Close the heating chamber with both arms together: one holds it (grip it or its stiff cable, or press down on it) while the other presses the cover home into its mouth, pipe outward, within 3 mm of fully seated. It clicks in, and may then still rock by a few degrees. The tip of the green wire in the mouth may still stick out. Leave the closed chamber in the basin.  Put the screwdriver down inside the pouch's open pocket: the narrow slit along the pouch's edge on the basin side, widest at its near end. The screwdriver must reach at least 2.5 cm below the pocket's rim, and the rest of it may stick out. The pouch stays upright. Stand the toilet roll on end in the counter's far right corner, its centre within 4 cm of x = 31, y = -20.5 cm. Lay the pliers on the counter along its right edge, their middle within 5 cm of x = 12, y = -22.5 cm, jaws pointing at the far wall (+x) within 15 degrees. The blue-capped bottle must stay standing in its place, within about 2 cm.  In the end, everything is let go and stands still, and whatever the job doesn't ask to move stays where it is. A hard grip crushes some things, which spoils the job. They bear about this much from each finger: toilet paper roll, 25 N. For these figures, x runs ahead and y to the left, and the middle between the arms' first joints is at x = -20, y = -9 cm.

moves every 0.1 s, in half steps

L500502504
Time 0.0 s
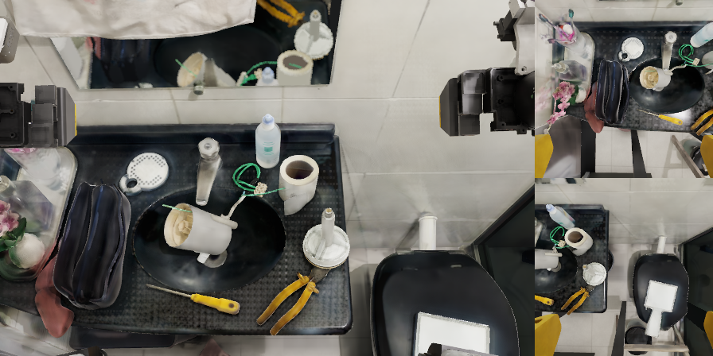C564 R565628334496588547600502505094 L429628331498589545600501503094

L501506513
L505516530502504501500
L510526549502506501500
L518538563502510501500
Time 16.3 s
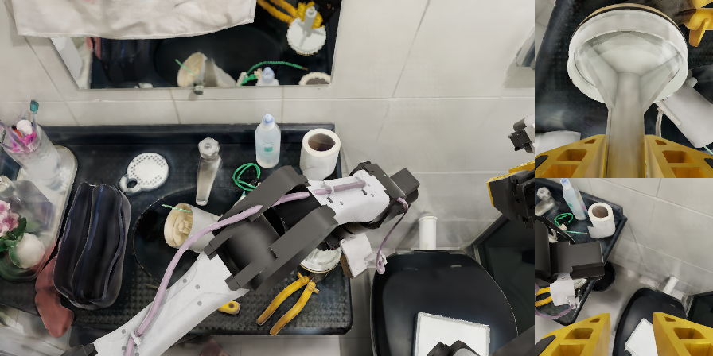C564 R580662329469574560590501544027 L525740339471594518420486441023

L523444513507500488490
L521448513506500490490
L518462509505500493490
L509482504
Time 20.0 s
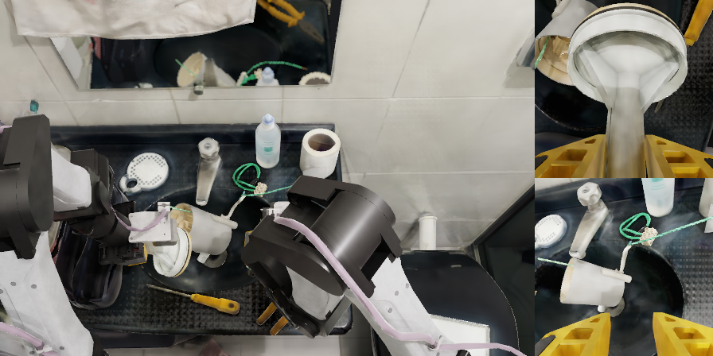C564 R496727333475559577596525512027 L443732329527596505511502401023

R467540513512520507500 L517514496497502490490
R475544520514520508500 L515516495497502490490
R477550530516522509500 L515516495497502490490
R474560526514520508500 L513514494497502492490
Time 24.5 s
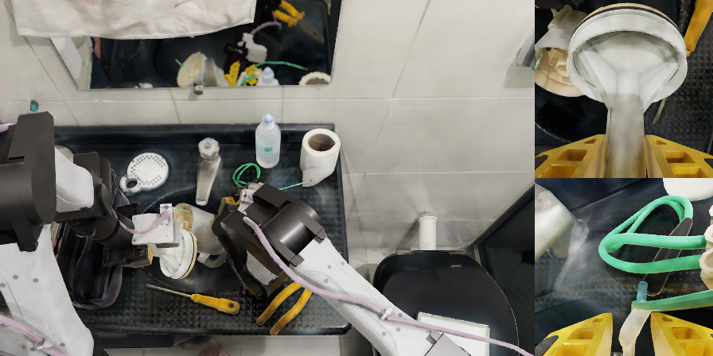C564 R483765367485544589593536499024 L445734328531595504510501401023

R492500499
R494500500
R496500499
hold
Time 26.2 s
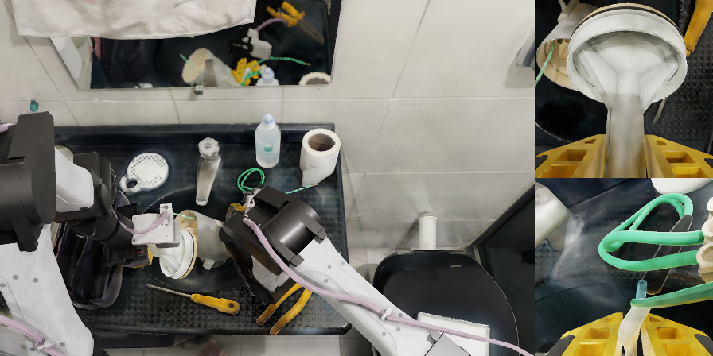C564 R485765364483543588593537500010 L445734328531595504510501401023

R518502483
R514502486
R510502491
R507500494
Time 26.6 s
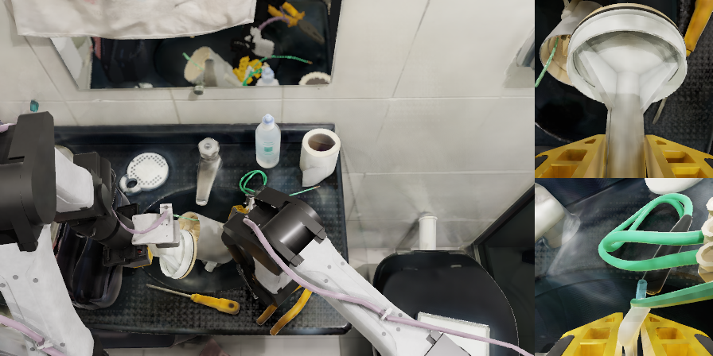C564 R486765363483543589593537500010 L445734328531595504510501401023

R507500494
R507500494
R506500496
R505500498
R503500497
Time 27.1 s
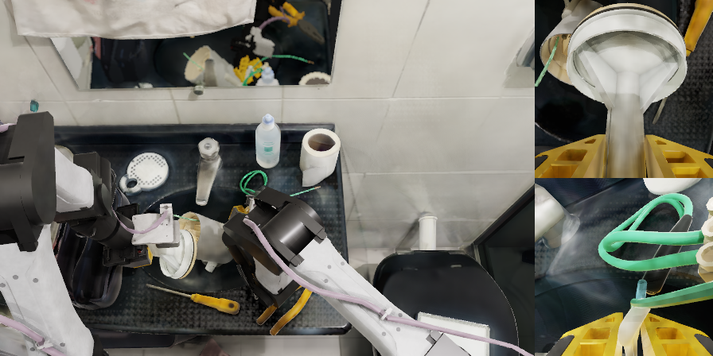C564 R487765363483543589593537500010 L445734328531595504510501401023

hold
hold
hold
hold
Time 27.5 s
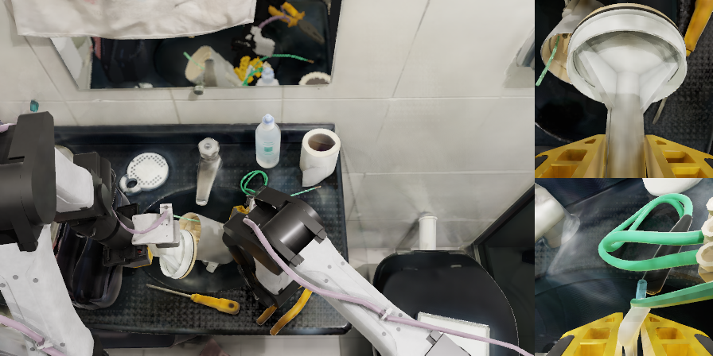C564 R487765362483543589593536500010 L445734328531595504510501401023

hold
hold
hold
L494520521488498504490
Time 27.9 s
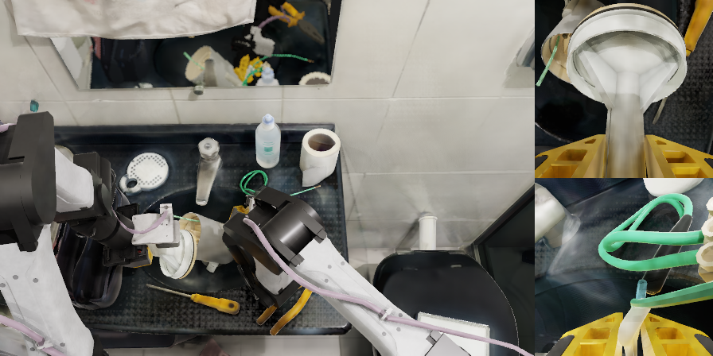C564 R487765362483543589593536501010 L445734329531595504510500401023

L488540540476496506490
L486548550473494508490
L485550552479500504490
L486552555484508498490
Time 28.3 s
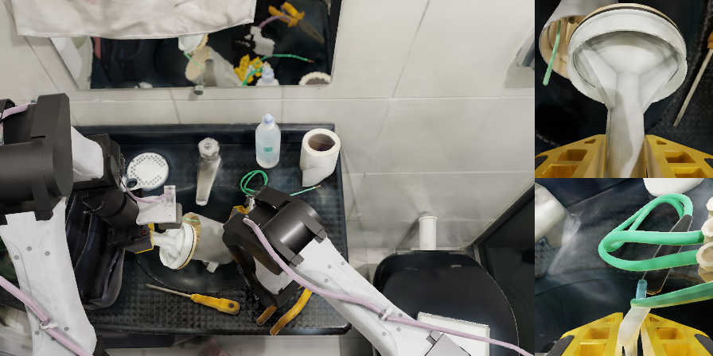C564 R487765362483543589593536501010 L443742338529595491512487402023

L488556558485512494490
L489538537491512494490
L500528522496510494490
L508522512496508494490
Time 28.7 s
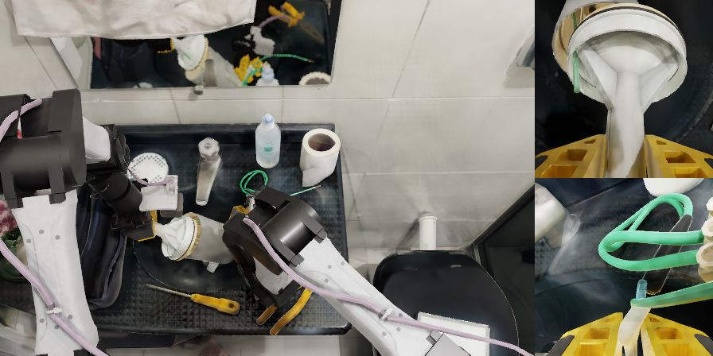C564 R487765362483543589593536501010 L443749345530594484507481402023

L515526510498506495490
L522526505498504495490
L521520506498504495490
L516516515
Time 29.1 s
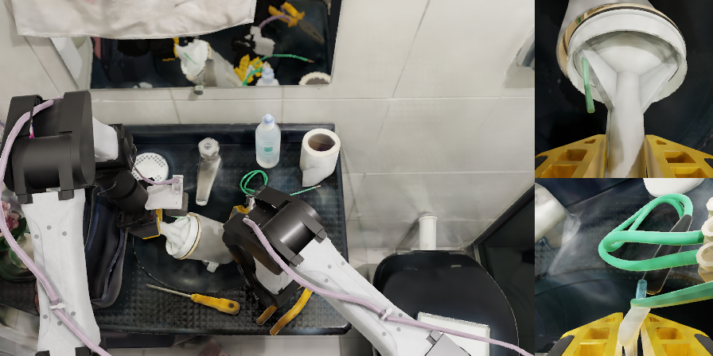C564 R487765363483543589593536501010 L444753348530594483505481402023

L512512518
L510508513
L509504506501494498490
L509504506506490500490
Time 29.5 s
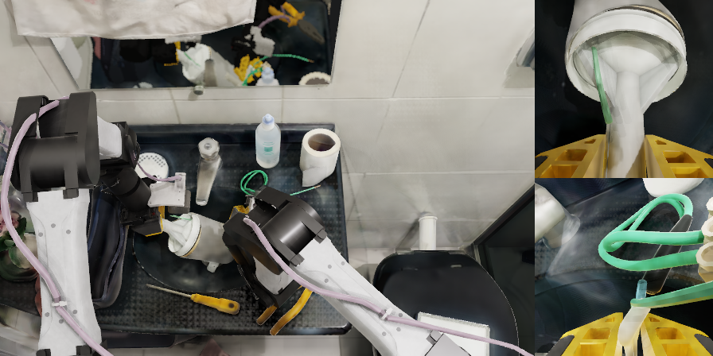C564 R487765363483543589593536501010 L445755349530594482505480402023

L512500496513486505490
L512496487516480509490
L509490484516480513490
L511490483512480513490
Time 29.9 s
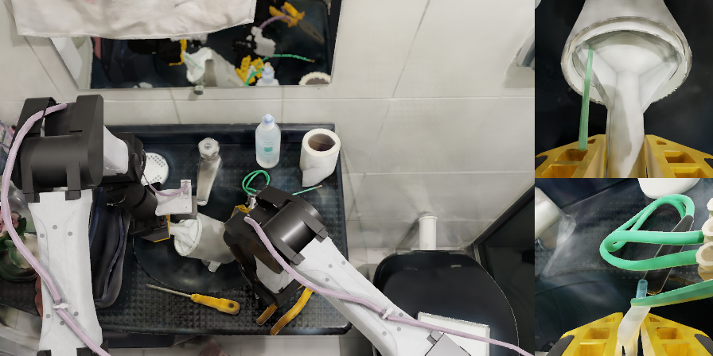C564 R488765363484544589594535500010 L448757348528596494513491401023

L505486487508484512490
R496500499 L506492490503490508490
L507498492500494504490
L509500493
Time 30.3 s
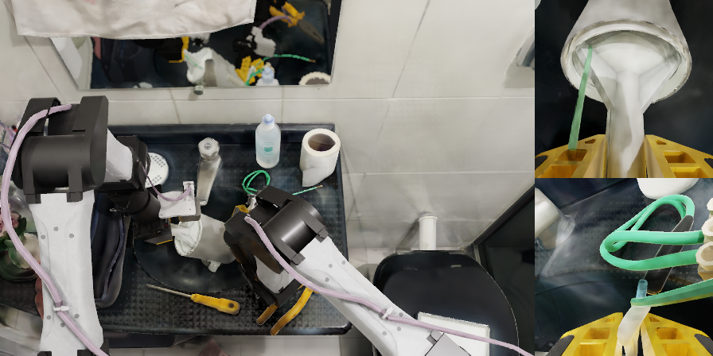C564 R488765363484544589594535500010 L449757347526597498518493402023

L512504492
L516508493
L516508493
R494500498 L514506493
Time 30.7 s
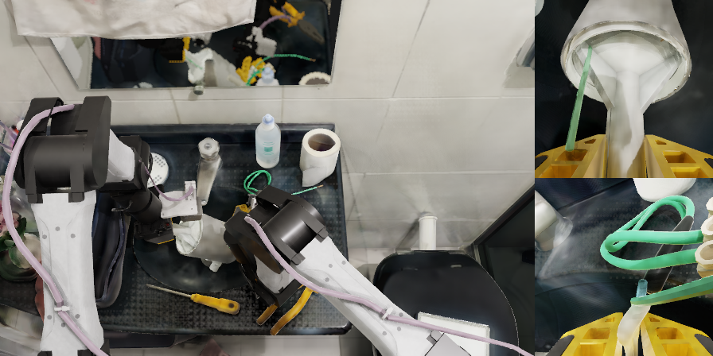C564 R488765363485543589594534499010 L449757347525597498519493402023

R493500497 L513506490
R494500498 L512506492
R493500497 L512506492
R493500497 L512506492
R493500497 L510506491
R494500498 L512506492
R494500498 L512506492
R494500498 L510506491
R494500498 L512506492
R494500498 L512506492
R494500498 L510506491
R494500498 L512506492
R494500498 L506502496
R494500498 L500500500
R494500498 L500500500500500500519
R494500498 L500500500500500500519
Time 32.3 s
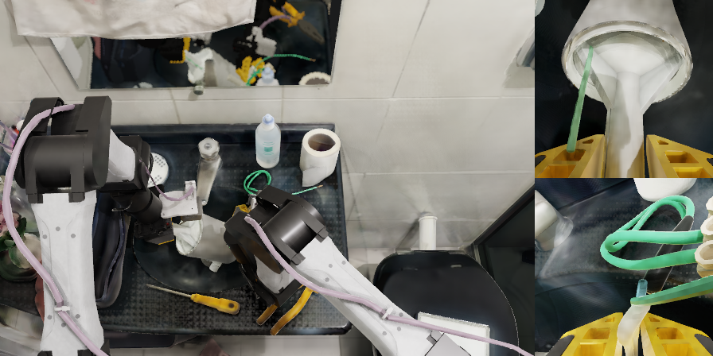C564 R488765363484543589594535500010 L449757347525597498519493402033

R496500499 L502500501500500500516
R505500504
R511502504501506498491
R511502504501506498491
R512502503501506498517 L493474501
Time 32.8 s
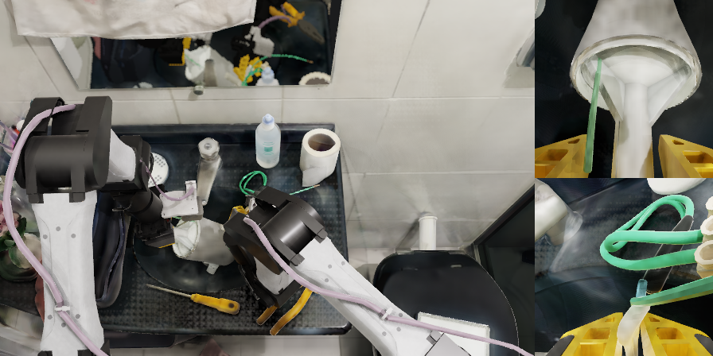C564 R486765362481544588593536502012 L449757347524597498519493402041

R512502503501506498517 L487448501
R516482481485506494513 L481412505503498499500
R523454470474510494500 L473378513510496497500
R519414464473512498500 L463372507512496496500
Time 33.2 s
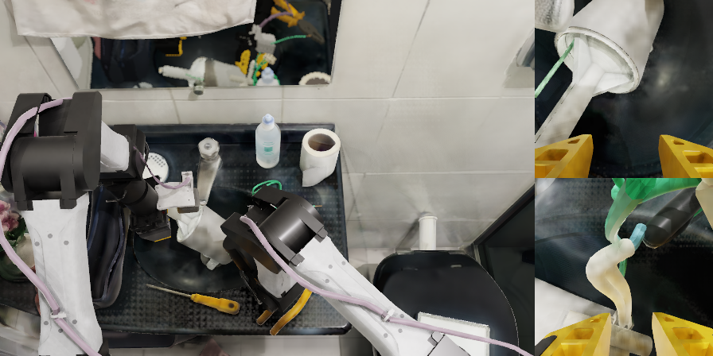C564 R490767353484559579596528499026 L448745348525597498520493402041

R501378477481512505500 L451380493510494496500
R514388465478520506508 L449406477507496494500
R513392467478528513508 L452424470505498493500
R510394476480536518513 L454434469505498493500
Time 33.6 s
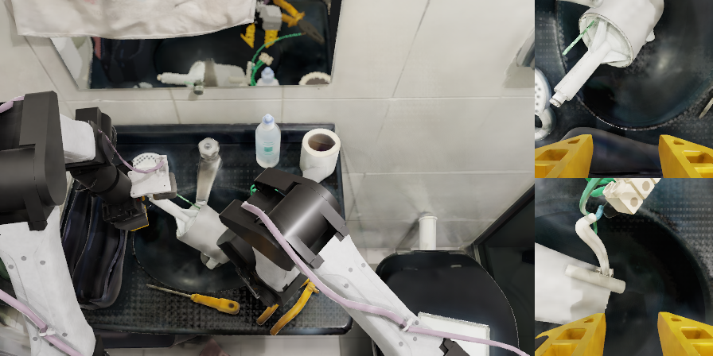C564 R496755340493577563597519487036 L440731347525597502525496403041

R510400480481540520509 L455436467505500493500
R510416487485538520513 L450432465507500494500
R506428490488534519509 L445428465507500494500
R506438491489530517500 L444428462507500494500
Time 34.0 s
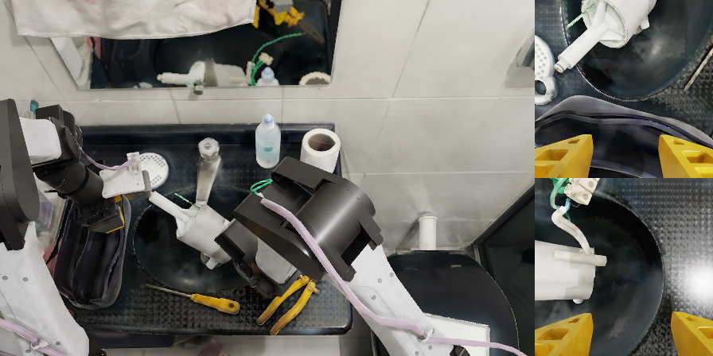C564 R500746332501587550593517469051 L431722343527596503528496404041

R506446490490530515509 L444430462509500495506
R506452491490528513509 L446432463509500493506
R506458491490528513500 L447432461509500493500
R511466483487530512509 L466452473509502495500
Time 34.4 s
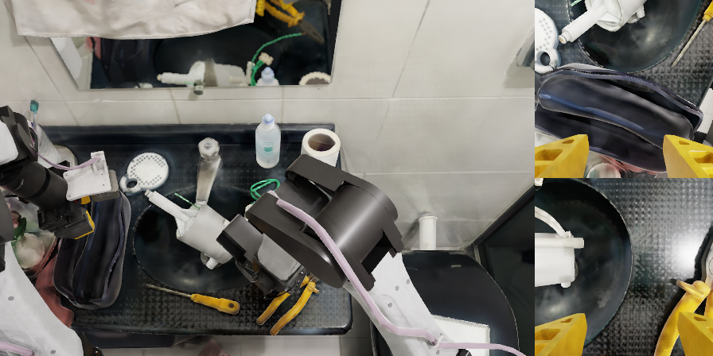C564 R504743325505592538590513457059 L422713338528596505531496405046

R516474476480534511509 L486468488508504497500
R518486477478534511512 L498480495506506496500
R514492482482532512508 L501484496506504496500
R510494491487530512500 L500484500507502499500
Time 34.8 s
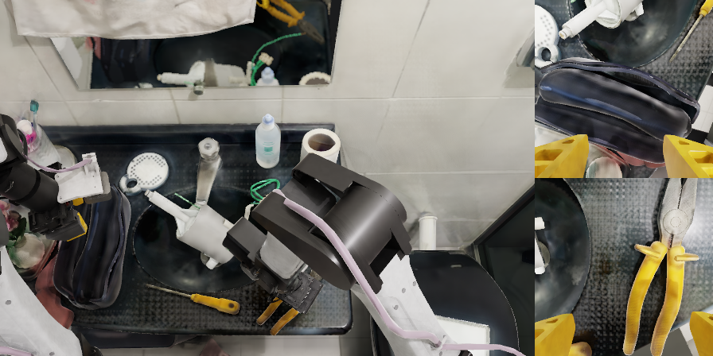C564 R508744315508598519582504443075 L420711336529596506530497405046

R510496496490526509509 L500484500505502498500
R507496503494522509509 L501486498
R508496507498518506505 L501490496
R511498509499516504500 L501496496
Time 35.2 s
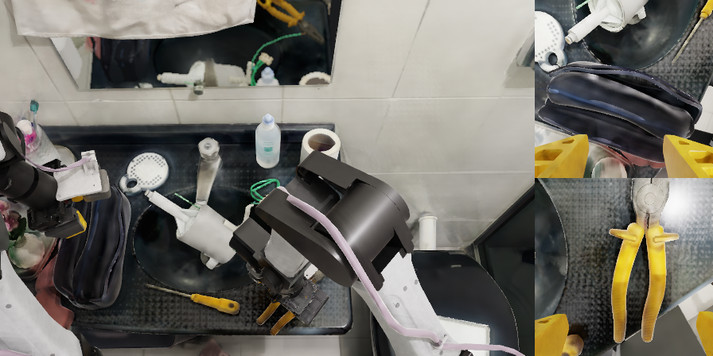C564 R509744311506599511577502436084 L420709337530595508528499404046

R511498511499514502500 L500500496
R513500510497514501500 L500502494
R514502508498512499500 L500502494
R516504509498512499500 L500502494
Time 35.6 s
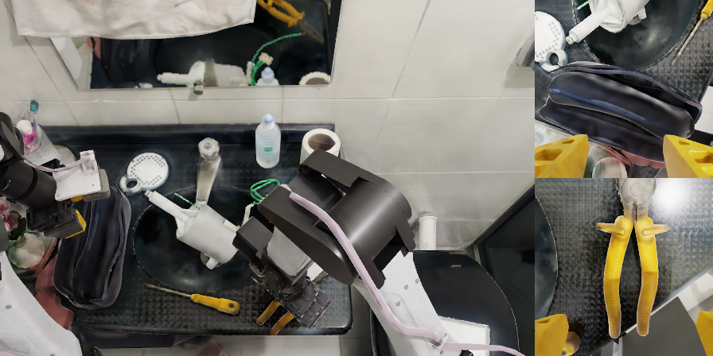C564 R510745309505600506575500434084 L420709337530595508528499404046

R514504512501510498500 L500502496
R514502514503508497500 L501502496
R513500516505508498500 L501502496
R512500518505506498500
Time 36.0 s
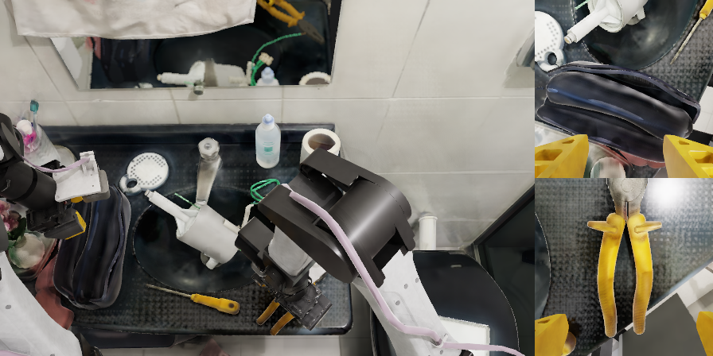C564 R511745308505600504574499432084 L420709337530595508528499404046

R510500519505506498500
R508500523507506499500
R507498520507504499500
R505500515505502498500
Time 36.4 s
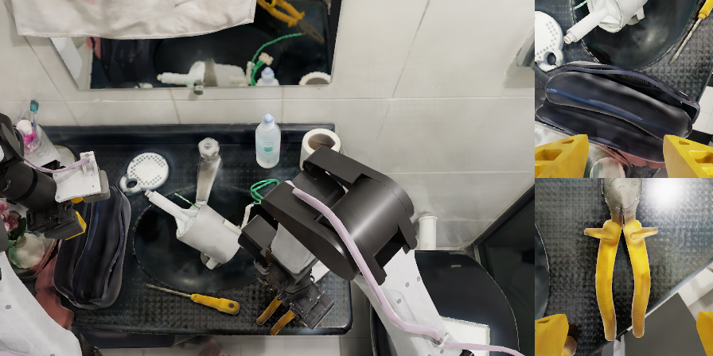C564 R512745309506600504572499431084 L420709336530595507528499404046

R501500513505502498500
R500500511
R498498510
R495498507
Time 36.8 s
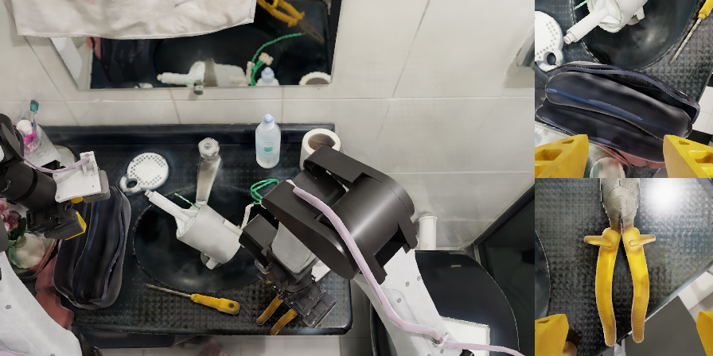C564 R513745310507600505572498430084 L420709336530595507528498404046

R493498506
R494498504
R495500502
hold
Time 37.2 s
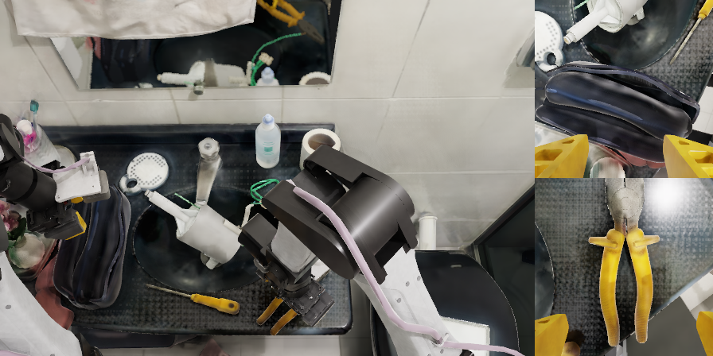C564 R512745311507600506572499430084 L420709336530595507528498404046

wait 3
R498520499
R496540500
R499554497498502499500
R500558494
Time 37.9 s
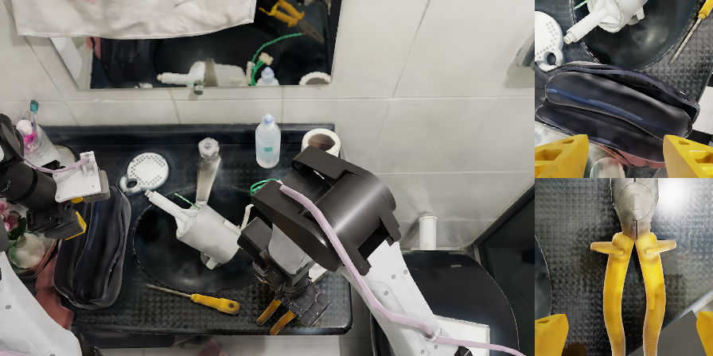C564 R511750312506600507571500430084 L420709336530595507528499404046

R500556496
R501552496
R502534494
R503516493499500497493
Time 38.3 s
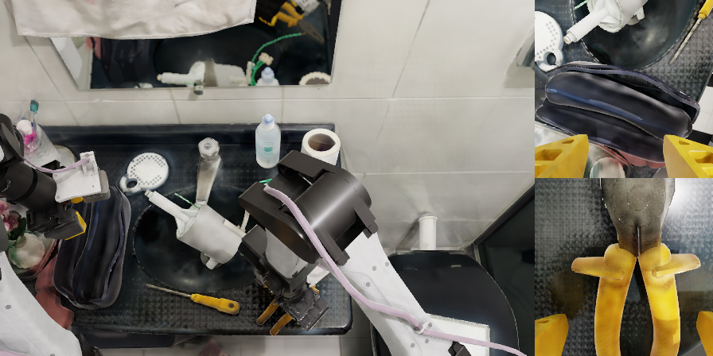C564 R511759311507600507571500429084 L420709336530595507528499404046

R501504496498500499493
R501502498500500500489
R501502496498500499492
R502502494498500499489
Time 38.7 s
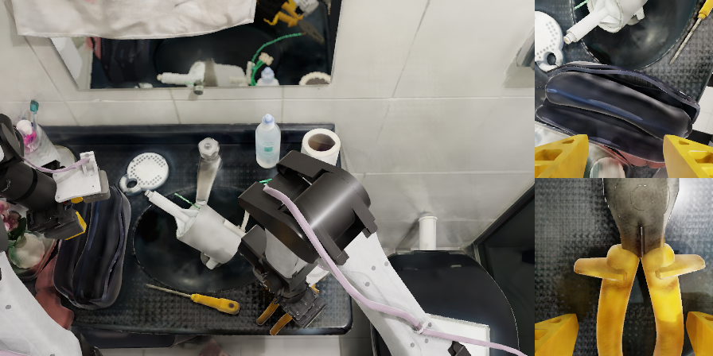C564 R511760312507600507570500429069 L420709336530595507528499404046

R504502495498500499492
R504502495498500499460
R504502495498500499460
R501502496498500499460
